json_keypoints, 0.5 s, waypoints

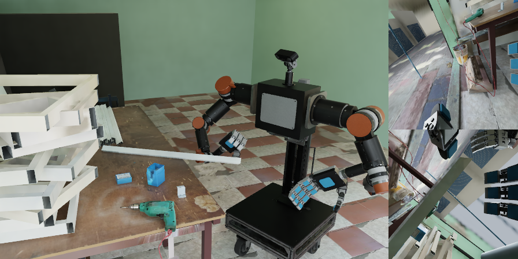R 364 -135 34, 86 43 -27, -19 -21 -96, 74, tips -100 -52 143, -121 -142 145, -95 -161 142, -66 -175 139. L 450 455 -2, 87 30 -39, 29 -95 -9, 145, tips -104 36 147, -157 205 127, -127 222 126, -95 235 127. Base. Head -22 36. Camera 1804 1013 856, -65 -67 -34, -72 70 0
{"right": {"points": [260.7, -186.9, 65.5, 372.9, -124.8, 78.7, 355.0, -144.8, -11.5], "thumb": [-100.0, -52.2, 143.5], "index": [-120.6, -142.2, 144.6], "middle": [-94.7, -161.0, 141.8], "ring": [-65.9, -175.2, 138.9]}, "left": {"points": [345.5, 418.6, 44.8, 473.9, 376.7, -9.6, 425.7, 533.6, 5.5], "thumb": [-104.2, 35.8, 147.1], "index": [-157.4, 205.5, 126.6], "middle": [-127.3, 222.3, 125.6], "ring": [-94.9, 235.1, 126.6]}, "base": [0.0, 0.0, 0.000], "head": [-0.384, 0.628]}

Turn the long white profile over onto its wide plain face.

{"right": {"points": [299.7, -183.1, 55.9, 411.6, -120.0, 69.9, 393.6, -140.5, -22.0], "thumb": [-100.4, -52.5, 143.3], "index": [-120.3, -141.9, 144.5], "middle": [-94.4, -160.5, 141.8], "ring": [-66.1, -175.5, 138.9]}, "left": {"points": [345.8, 418.3, 44.8, 474.2, 376.7, -9.4, 425.9, 533.2, 5.5], "thumb": [-104.5, 35.5, 147.2], "index": [-157.1, 204.9, 127.0], "middle": [-127.4, 222.4, 125.5], "ring": [-94.7, 234.7, 126.8]}, "base": [-0.2, 0.0, 0.000], "head": [-0.382, 0.627]}
